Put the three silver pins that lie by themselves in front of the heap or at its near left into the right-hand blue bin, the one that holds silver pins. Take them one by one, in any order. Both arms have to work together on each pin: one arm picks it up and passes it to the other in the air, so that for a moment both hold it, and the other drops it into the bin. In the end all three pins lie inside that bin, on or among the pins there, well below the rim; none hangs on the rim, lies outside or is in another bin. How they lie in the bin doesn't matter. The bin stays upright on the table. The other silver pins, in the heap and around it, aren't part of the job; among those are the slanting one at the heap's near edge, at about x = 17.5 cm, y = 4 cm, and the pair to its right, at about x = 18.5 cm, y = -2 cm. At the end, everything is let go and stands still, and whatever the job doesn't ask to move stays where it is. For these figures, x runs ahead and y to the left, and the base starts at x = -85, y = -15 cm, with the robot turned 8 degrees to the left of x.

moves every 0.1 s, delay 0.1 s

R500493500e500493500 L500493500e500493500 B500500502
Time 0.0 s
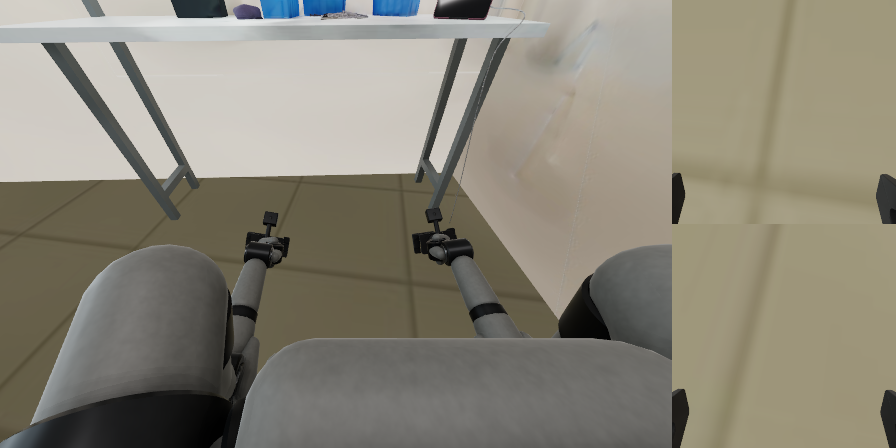C545 R584655383510566575598481503089e575603265 L441658381484567573597523500090e455603265

R499482503e500485501 L500485501e500486500
R499477503e500480501 L500480501e500481500
R499476502e500478501 L501478501e500479500
R499477501e500478501 L500477501e500478500
R499477501e500478500 L500477500e500478500
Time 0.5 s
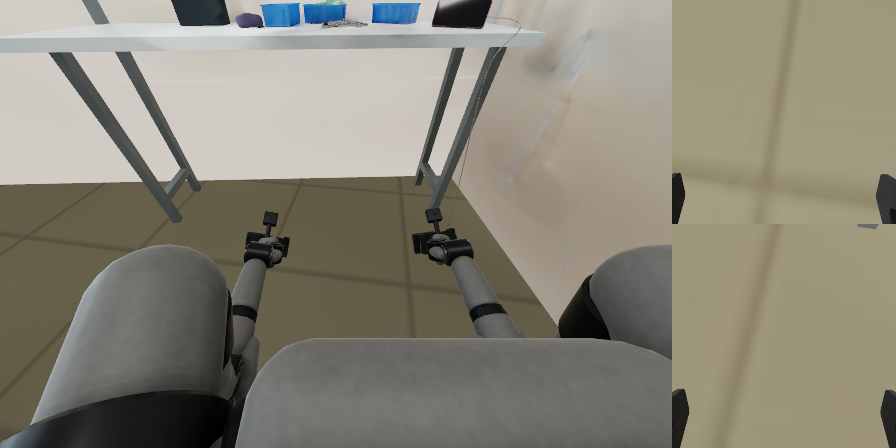C545 R584656383510566575598481503089e575603265 L441658381484567573597523500090e455603265

R500477501e500478500 L500477501e500478500
R500477501e500478500 L500478500e500478500
R499478501e500478500 L500478500e500478500
R499478501e500478500 L500478500e500479500
R500477501e500479500 L500478500e500479500
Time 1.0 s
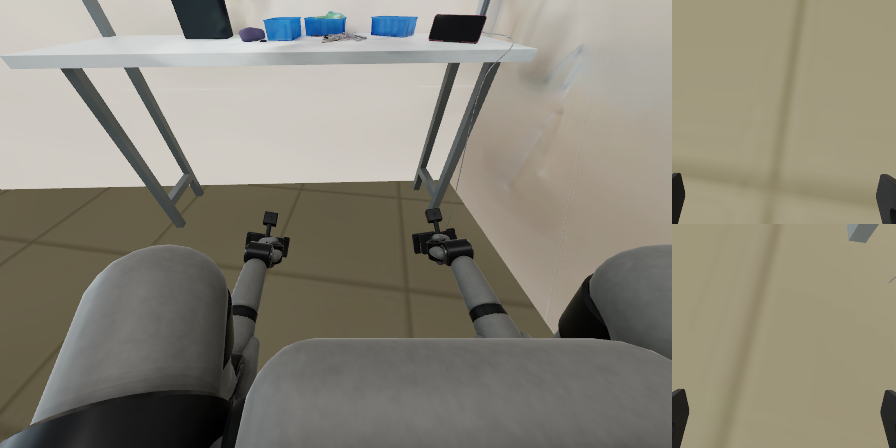C545 R584656383510566575598481503089e575603265 L441658381484567573597523500090e455603265

R500477501e500478500 L500478500e500478500
R499477501e500478500 L500478500e500478500
R500477501e500478500 L500478500e500478500
R500477501e500478500 L500479500e500479500
R499477501e500478500 L500478500e500478500
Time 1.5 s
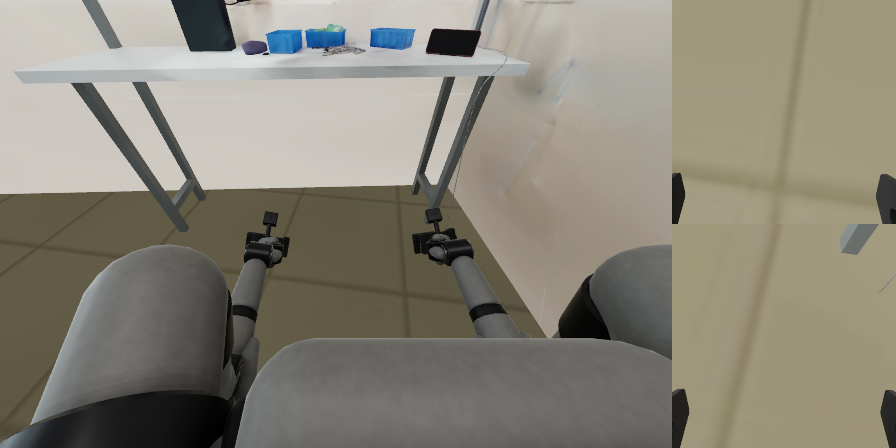C545 R584656383510566575598481503089e575603265 L441658381484567573597523500090e455603265

R500477501e500478500 L500478500e500478500
R500477501e500478500 L500478500e500478500
R499477501e500479500 L500478500e500479500
R499477501e500479500 L500478500e500479500
R499478500e500478500 L500479500e500478500
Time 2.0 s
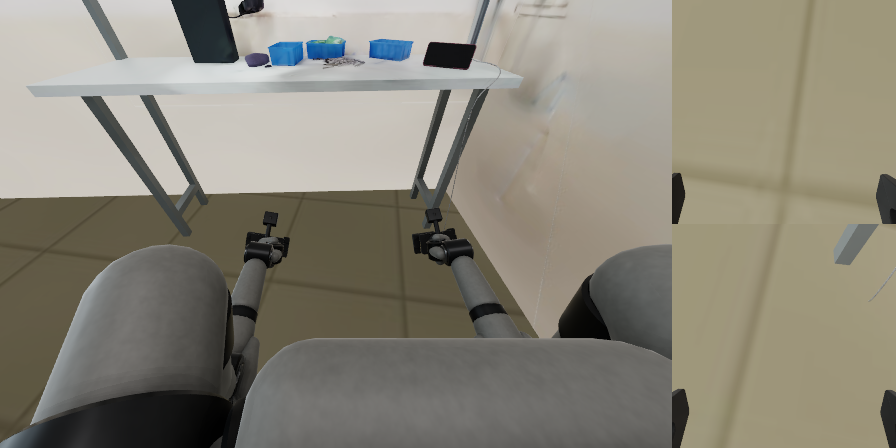C545 R584656383510566575598481503089e575603265 L441658381484567573597523500090e455603265

R500478500e500478500 L500478500e500478500
R500478501e500478500 L500478500e500478500
R500478501e500478501 L500478500e500478500
R500477501e500478500 L500478500e500478500
R500477501e500478500 L500478500e500478500
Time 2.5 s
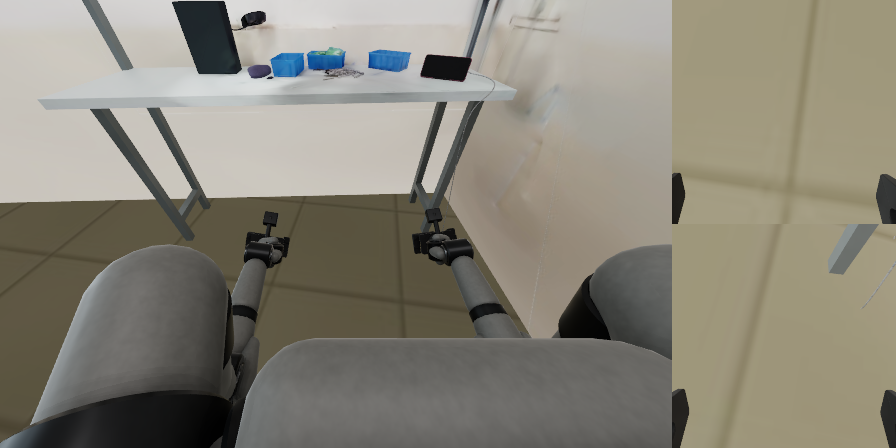C545 R584656383510566575598481503089e575603265 L441658381484567573597523500090e455603265

R499477501e500479500 L500478501e500479500
R499477501e500479500 L500478500e500479500
R500478500e500478500 L500477500e500478500
R500478500e500478500 L500478500e500478500
R499478501e500478500 L500478500e500478500
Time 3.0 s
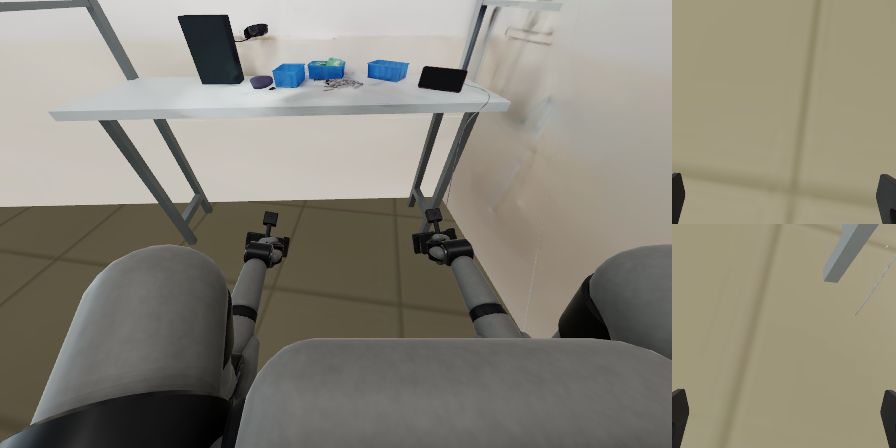C545 R584656383510566575598481503089e575603265 L441658381484567573597523500090e455603265

R499478501e500478500 L500479500e500478500
R500477501e500478500 L500479500e500478500
R500477501e500478500 L500478500e500478500
R499477501e500478500 L500477500e500478500
R499477501e500478500 L500478500e500478500
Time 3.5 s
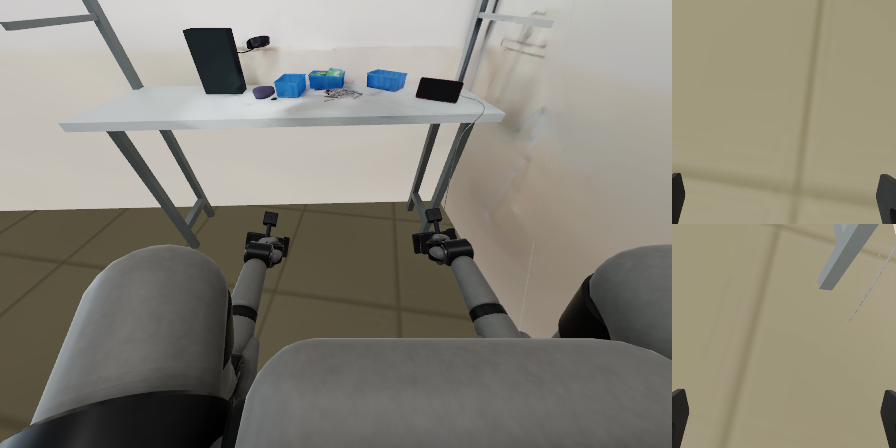C545 R584656383510566575598481503089e575603265 L441658381484567573597523500090e455603265

R500477501e500478500 L500479500e500479500
R500477501e500478500 L500478500e500479500
R500478501e500478500 L500478500e500479500
R500478501e500478500 L500478500e500478500
R500477501e500478500 L500478500e500478500
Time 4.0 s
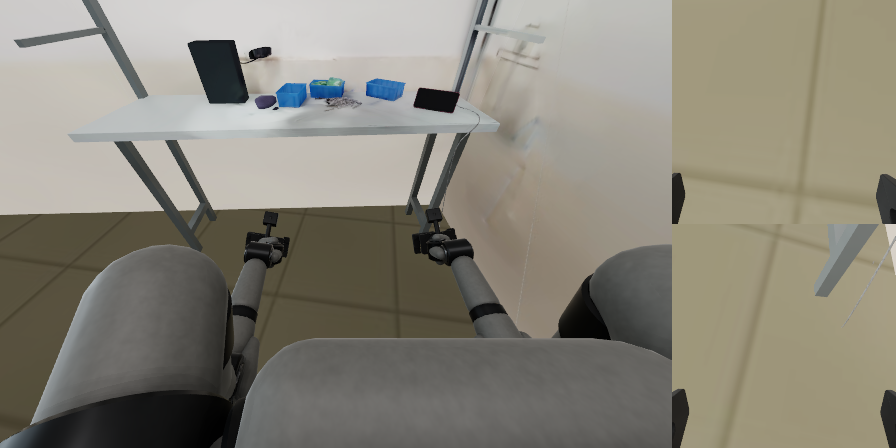C545 R584656383510566575598481503089e575603265 L441658381484567573597523500090e455603265

R500477501e500478500 L500479500e500478500
R499477501e500478500 L500479500e500478500
R499477501e500478500 L500478500e500478500
R499477501e500478500 L500477500e500478500
R500477501e500478500 L500478500e500478500
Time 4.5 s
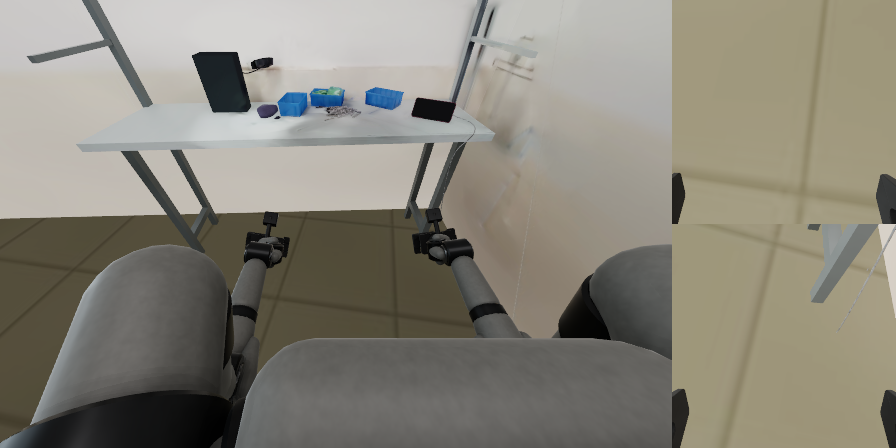C545 R584656383510566575598481503089e575603265 L441658381484567573597523500090e455603265

R500477501e500479500 L500479500e500479500
R499478501e500479500 L500478500e500479500
R499478500e500478500 L500478500e500478500
R500477501e500478500 L500478500e500478500
R501477501e500478500 L500478500e500478500
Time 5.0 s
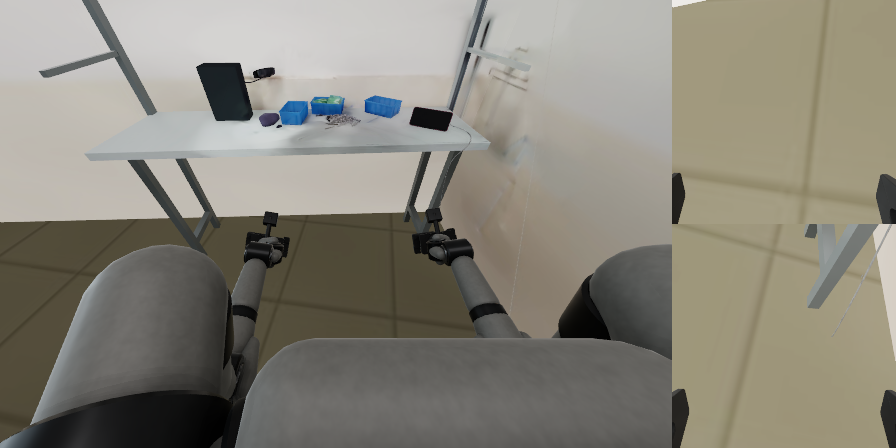C545 R584656383510566575598481503089e575603265 L441658381484567573597523500090e455603265

R500477501e500478500 L500479500e500478500
R499477501e500478500 L500479500e500478500
R499477501e500478500 L500478500e500478500
R500478500e500478500 L500478500e500479500
R500478500e500478500 L500478500e500478500
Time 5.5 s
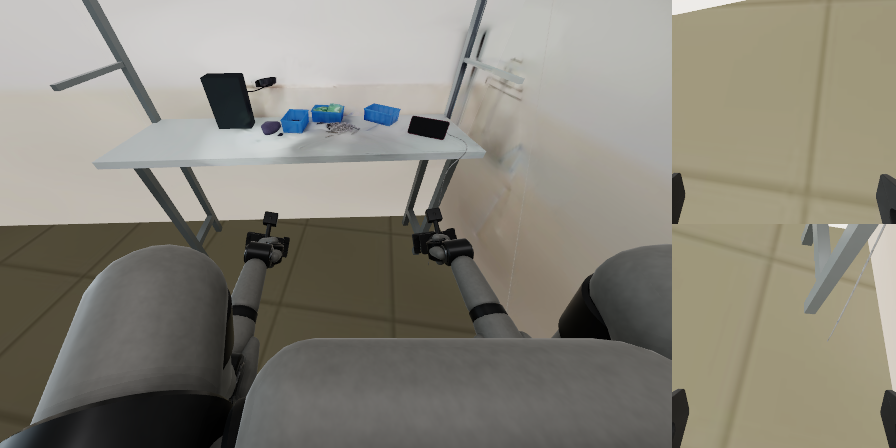C545 R584655383510566575598481503089e575604265 L441658381484567573597523500090e455603265

R500478500e500478500 L500478500e500478500
R500484500e500485500 L500484500e500485500
R500492500e500492500 L500491500e500492500
R500498500e500497500 L500497500e500497500
Re500498500 L500498500e500498500
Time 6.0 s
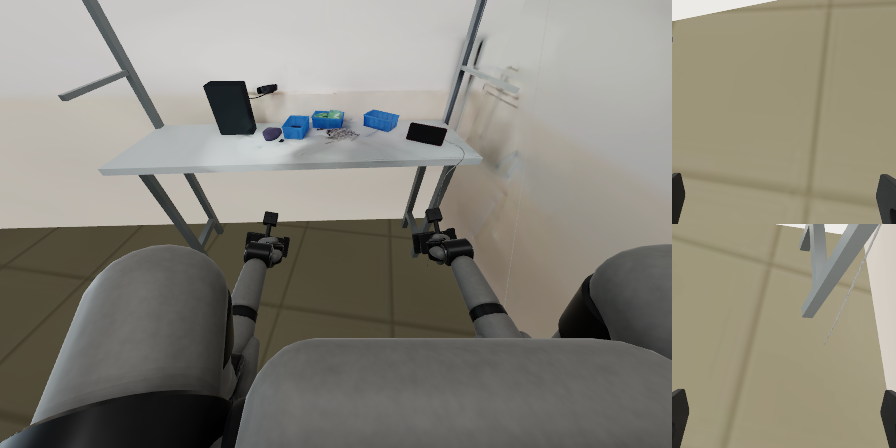C545 R584655383510566575598481503089e575603265 L441658381484567573597523500090e455603265

Re500499500 Le500498500
R500498500e500499500 Le500499500
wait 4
R500492500e500492500 L500492500e500492500
R501485500e500485500 L500485501e500485500
R500480500e500480500 L500480501e500480500
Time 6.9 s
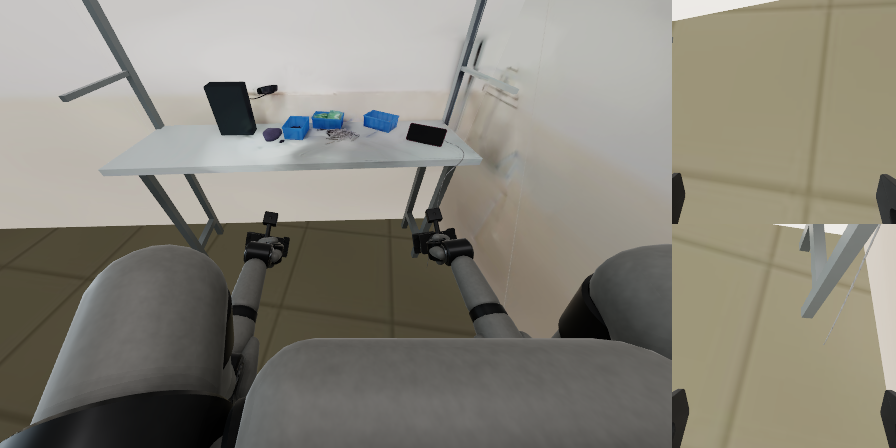C545 R584655383510566575598481503089e575603265 L441658381484567573597523500090e455603265

R500479500e500479500 L500479500e500479500
R500479500e500478500 L500478500e500478500
R500479500e500478500 L500478500e500478500
R500477500e500478500 L500478500e500478500
R499477500e500478500 L500478500e500478500
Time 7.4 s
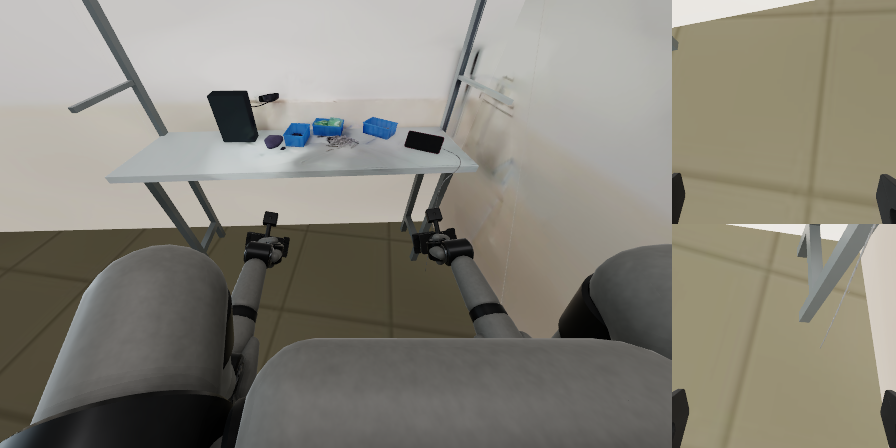C545 R584655383510566575598481503089e575603265 L441658381484567573597523500090e455603265

R499479500e500478500 L500479500e500478500
R500479500e500478500 L500479500e500479500
R500478500e500479500 L500479500e500479500
R501478500e500478500 L500479500e500478500
R501478500e500478500 L500479500e500478500
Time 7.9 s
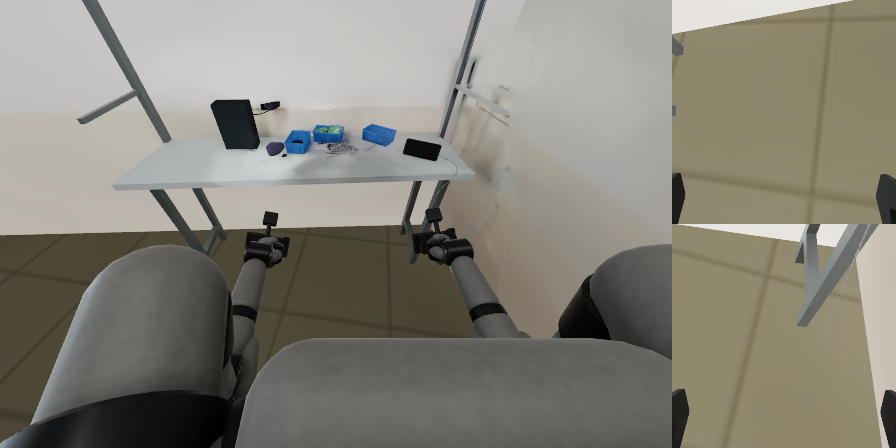C545 R584655383510566575598481503089e575603265 L441658381484567573597523500090e455603265

R500478500e500478500 L500478500e500478500
R499478500e500479500 L500479500e500479500
R500478500e500479500 L500479500e500479500
R500479500e500478500 L500479500e500478500
R500479500e500478500 L500478500e500478500
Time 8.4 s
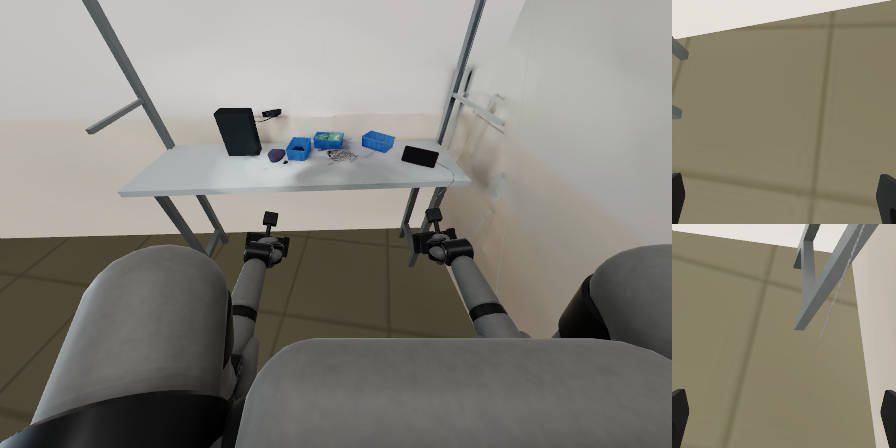C545 R584655383510566575598481503089e575603265 L441658381484567573597523500090e455603265

R500478500e500478500 L500478500e500478500
R500477500e500478500 L500479500e500478500
R500478500e500478500 L500479500e500478500
R500479500e500479500 L500479500e500479500
R499478500e500479500 L500479500e500479500
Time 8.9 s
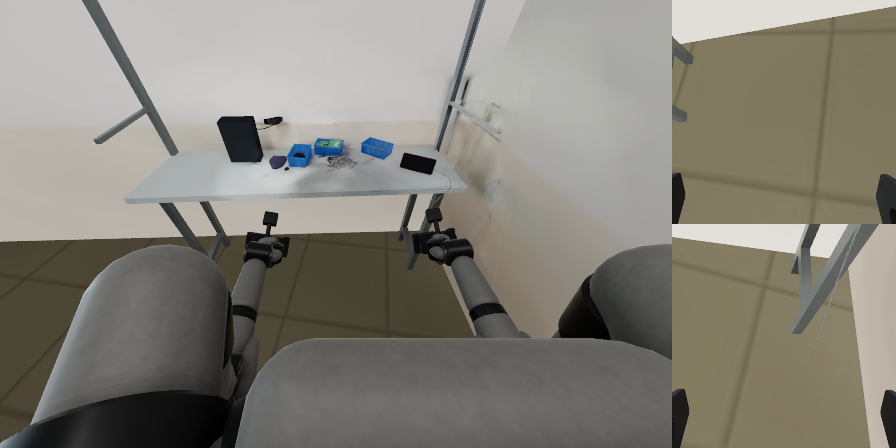C545 R584655383510566575598481503089e575603265 L441658381484567573597523500090e455603265

R500478500e500478500 L500479500e500479500
R500478500e500478500 L500479500e500478500
R500479500e500478500 L501479500e500478500
R500479500e500478500 L501479500e500478500
R500478500e500478500 L500479500e500478500
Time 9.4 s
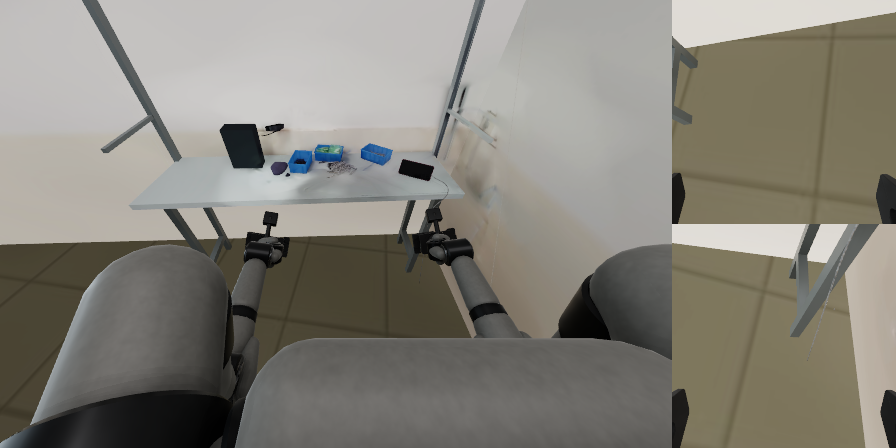C545 R584655383510566575598481503089e575603265 L441658381484567573597523500090e455603265

R500477500e500478500 L500479500e500478500
R499478500e500478500 L500479500e500479500
R500479500e500479500 L500479500e500479500
R501479500e500479500 L500479500e500479500
R500480500e500480500 L500480500e500480500
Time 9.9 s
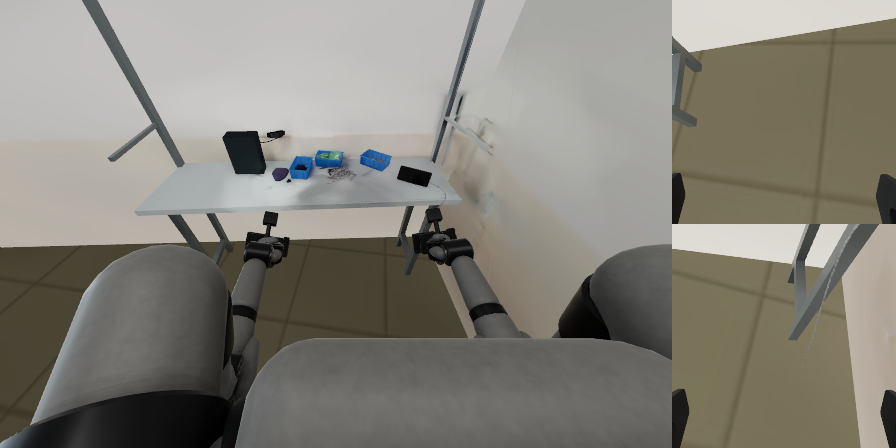C545 R584655383510566575598481503089e575604265 L441658381484567573597523500090e455603265

R499487500e500487500 L500487500e500487500
R500493500e500493500 L500494500e500493500
R500498500e500497500 L500498500e500497500
Re500499500 Le500499500
Re500499500 Le500499500
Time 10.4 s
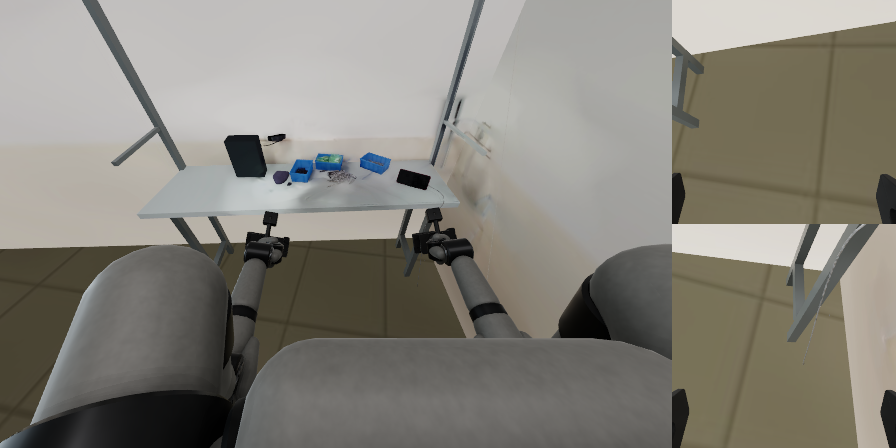C545 R584655383510566575598481503089e575603265 L441658381484567573597523500090e454603265

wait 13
R499497498500500501460 L503498498499502501500
R498496496501500502460 L506497497498504501500
R494493490501501505460 L515494492494510503500
R493494483501502507464 L522493488492514505500
R490493476501502510479 L528490484490519507500
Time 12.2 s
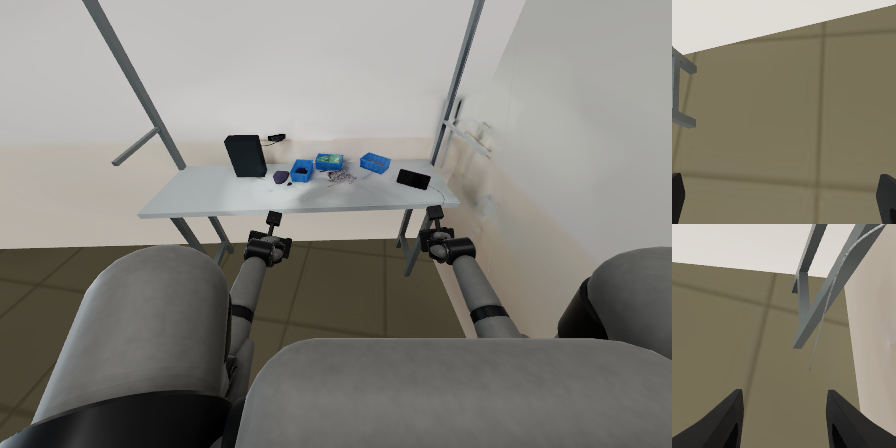C545 R582651382508564577599485502031e575604262 L445656379489570570596526490090e451602265

R489490473502502511494 L531490481487522508500
R488488471502502512500 L533486480486524509500
R486489470501502513500 L531483482487524509500
R485488471502503513500e481509470 L531483482488524509500
R483487473503502514500e478508471 L530483482487524509500
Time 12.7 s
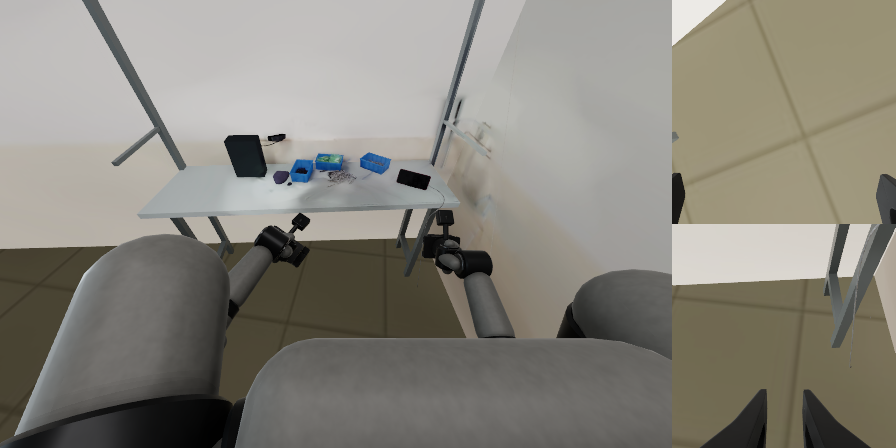C545 R576643369499560580600506497016e570609247 L466652367506586550576529442090e437590269

R482488472502502515500 L532483482487524509500
R484488472502502514500 L531480485488524510500
R483486473503502514500 L531480486488524509500
R484486472503502514500 L530481486488524509500
R485487473502502513500 L527483488489522509500
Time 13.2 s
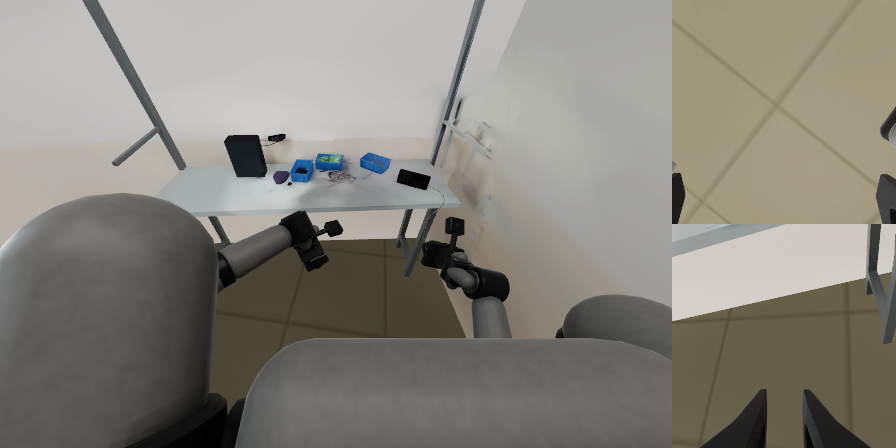C545 R568635356489553584595530494016e560612234 L484645356508597523538518409090e434572283

R485488475502502513500 L531483489489521508500
R487489479502502511500 L530484492491519506500
R489491481502501510500e498496480 L528485493493517505500
R492493485501501508500e521495480 L521489494494513504500
R497495487500501504500 L518492494495510503500
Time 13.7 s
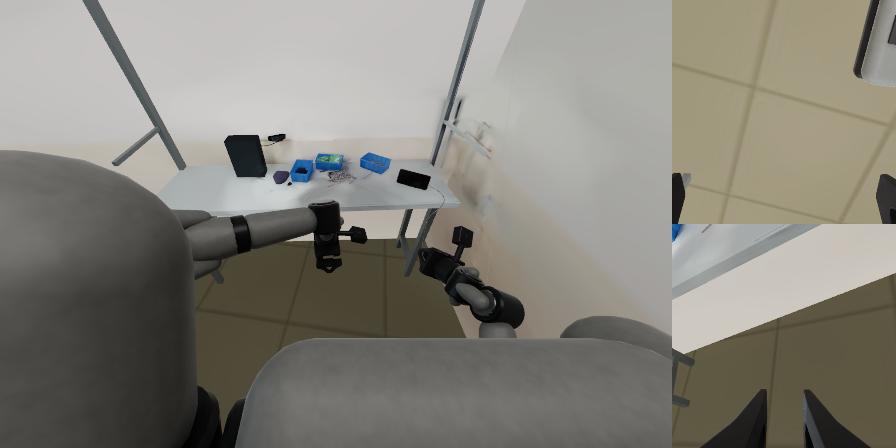C545 R562629347481547586588547494016e555611225 L496640349502600505510505401090e439558293

R498496491 L511495497497507502500
R499499494500500500500 L508497497498505501500
R500499497 L503499499
R500500498 L502500499
hold
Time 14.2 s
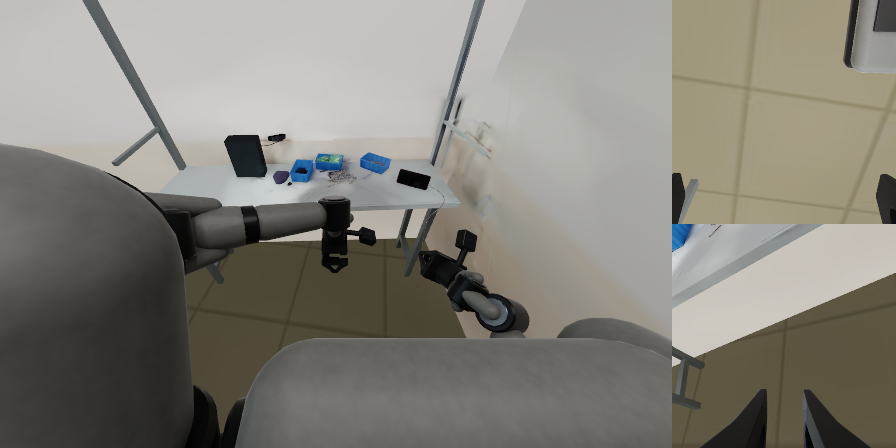C545 R561628345481546587587549493016e567609220 L500638348500600501501501400090e442555296

hold
hold
hold
hold
B505500500
B510500500
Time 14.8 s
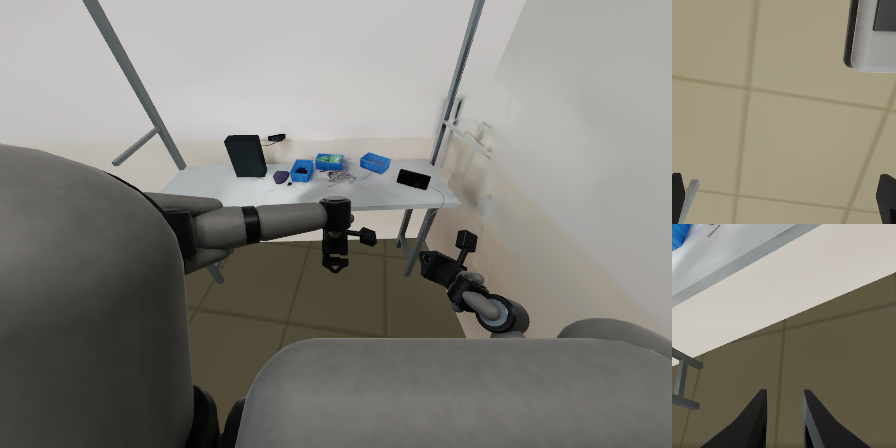C545 R561628344481546587587549493016e567609221 L500639348500600500500500400090e442555297

B515500500
B518500500
B519500500
B519500500
B518501500
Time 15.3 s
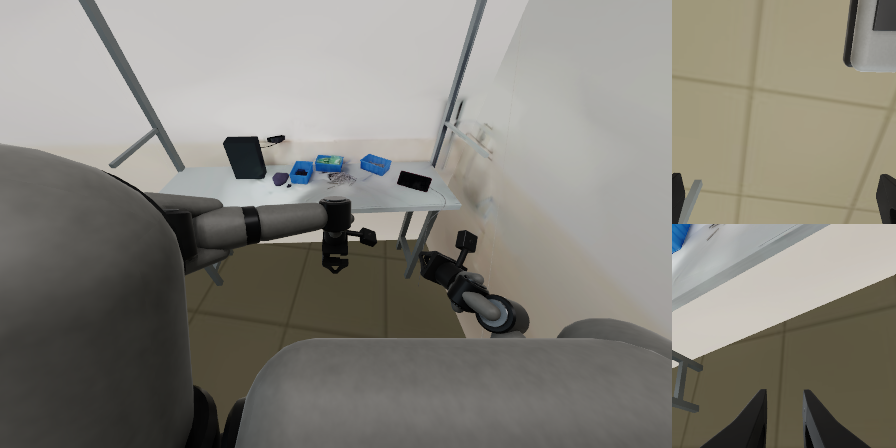C545 R561628344481546587587549493016e567609220 L500639348500600500500500400090e442555296

B518501500
B518501500
B519501500
B519501500
B519501500
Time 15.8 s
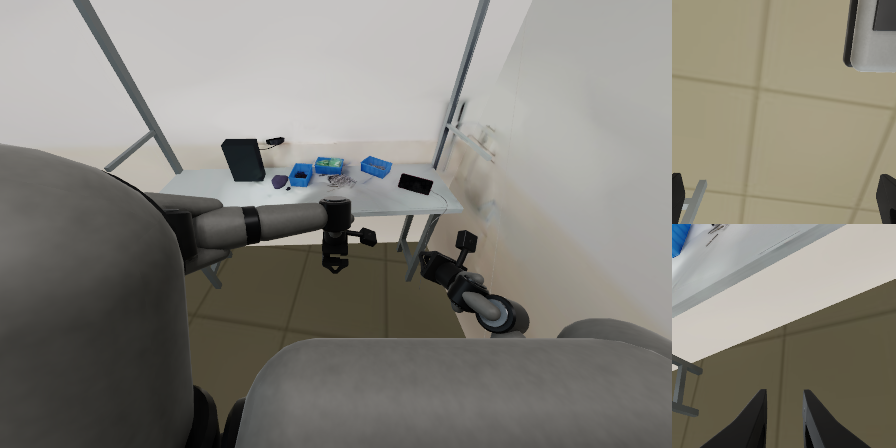C545 R561628344481546587587549493016e567609220 L500639348500600500500500400090e442555296

B519501500
B518501500
B518501500
B518501500
B519501500
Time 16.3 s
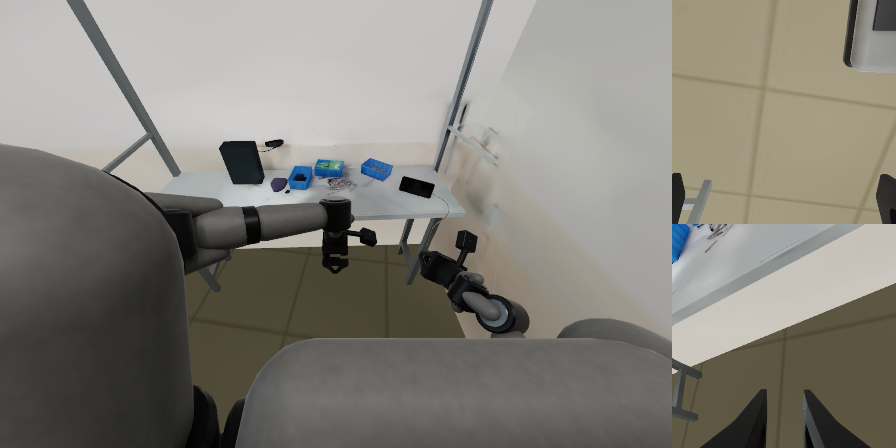C545 R561628344481546587587549493016e567609220 L500639348500600500500500400090e442555296

B519501500
B519501500
B519501500
B519501500
B519501500
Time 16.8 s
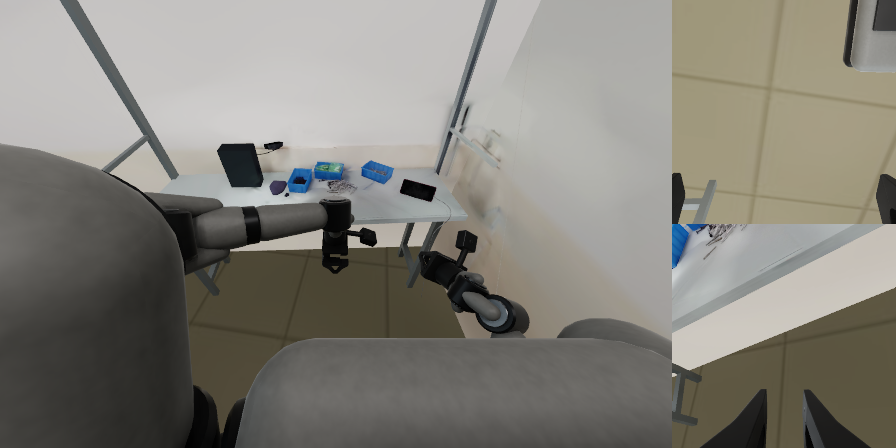C545 R561628344481546587587549493016e567609220 L500639348500600500500500400090e442555296

B519501500
B518501500
B518501500
B518501500
B519501500
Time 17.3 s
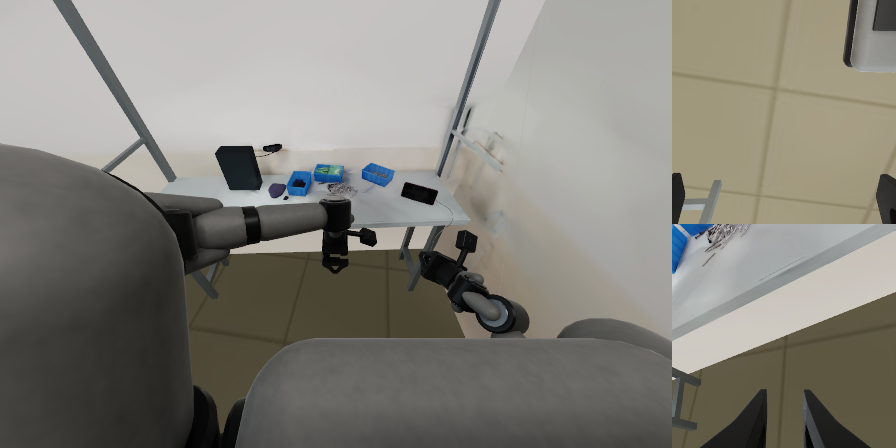C545 R561628344481546587587549493016e567609220 L500639348500600500500500400090e442555296

B519502500
B519502500
B519502500
B518501500
B518501500
